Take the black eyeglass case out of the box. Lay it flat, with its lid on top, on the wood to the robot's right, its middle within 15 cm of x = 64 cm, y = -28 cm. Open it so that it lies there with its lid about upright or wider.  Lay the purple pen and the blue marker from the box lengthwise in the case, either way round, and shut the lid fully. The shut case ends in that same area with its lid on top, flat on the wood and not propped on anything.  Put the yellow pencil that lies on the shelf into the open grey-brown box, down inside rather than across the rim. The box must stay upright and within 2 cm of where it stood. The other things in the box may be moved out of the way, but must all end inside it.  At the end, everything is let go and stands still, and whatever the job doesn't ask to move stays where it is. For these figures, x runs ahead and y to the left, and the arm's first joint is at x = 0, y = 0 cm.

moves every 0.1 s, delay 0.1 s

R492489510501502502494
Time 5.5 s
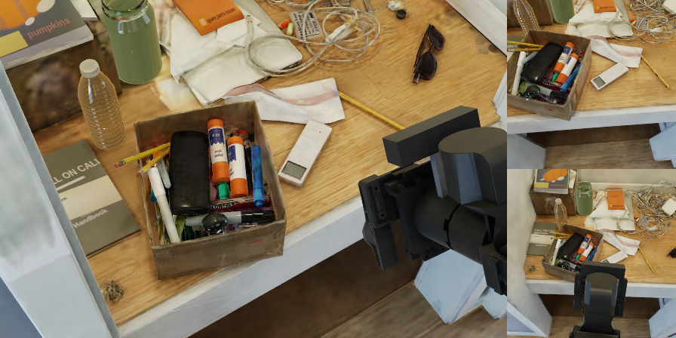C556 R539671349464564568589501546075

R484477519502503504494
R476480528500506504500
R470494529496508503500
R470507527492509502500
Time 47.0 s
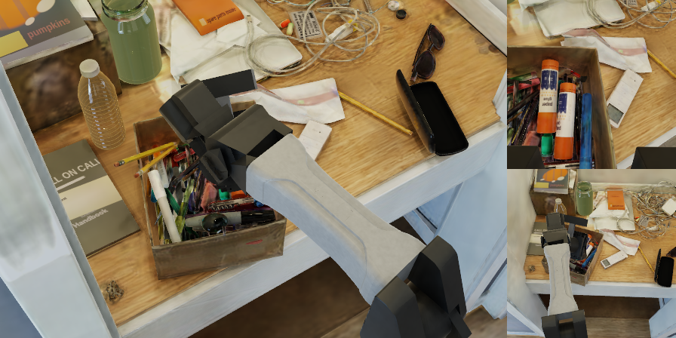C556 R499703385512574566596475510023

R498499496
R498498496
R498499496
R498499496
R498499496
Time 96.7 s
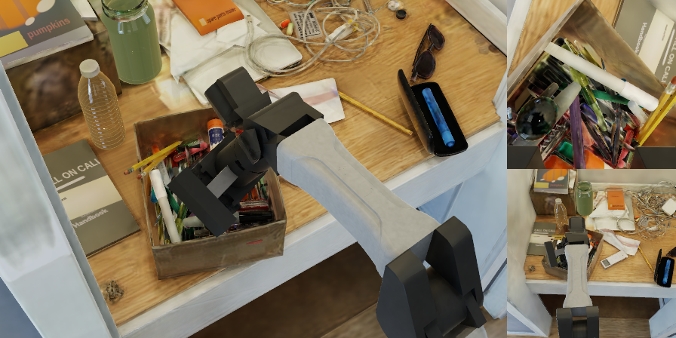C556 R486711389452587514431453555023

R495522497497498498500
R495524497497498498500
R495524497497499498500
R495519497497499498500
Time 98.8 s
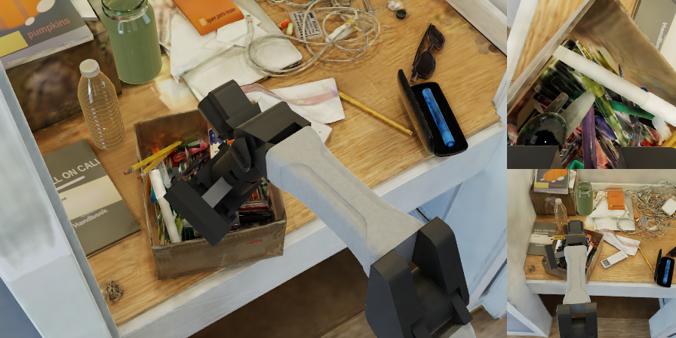C556 R485718388455589510429458556010

R499500500500499501491
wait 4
R503497503501500501491
R506495507501501502491
R509489512503501503491
R510483515504500504491
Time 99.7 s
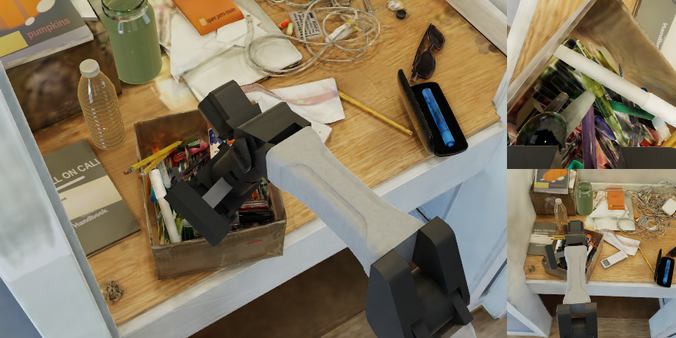C556 R485718388454588510428457555010

R512458519508501506491
R512434521513501507491
R511412518516502509491
R506415513515501508491
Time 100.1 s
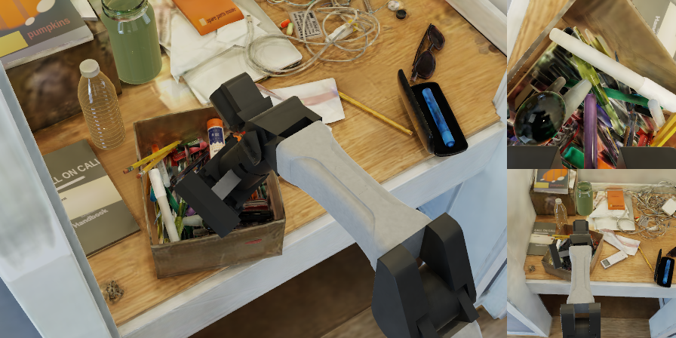C556 R487716392451586512430453554010

R504427509513500507491
R505425505513500507491
R512431504510503506491
R517427506510505507491
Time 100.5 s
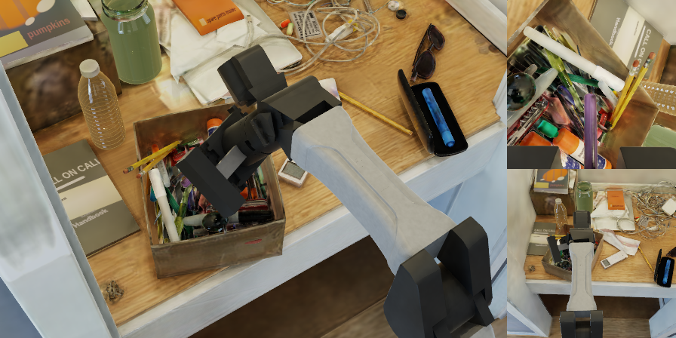C556 R486700394445581520434444549010

R524431511507511509491
R531439516504516510491
R537457519499521511491
R539472520495523511491
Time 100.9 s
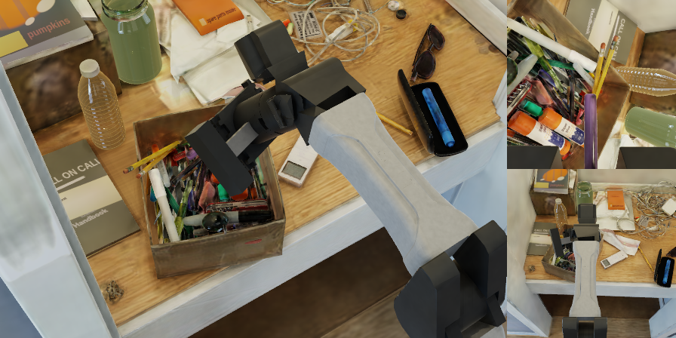C556 R492688399442576528444437554010

R540482520493525511491
R540489518491525511491
R539492516490525511491
R539494515489525511491
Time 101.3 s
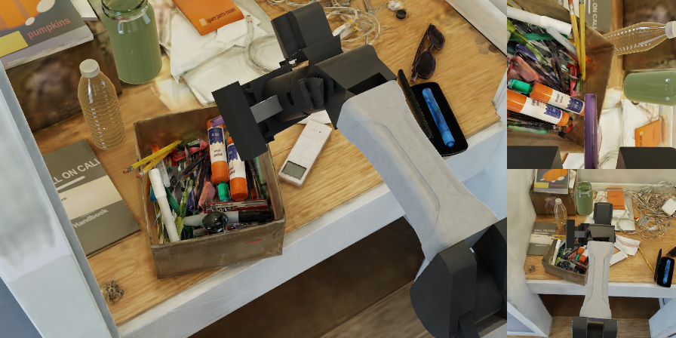C556 R503688407442573537465438570010

R538496515489525511491
R537499517489525512491
R536501518490525513491
R536504519490525513491
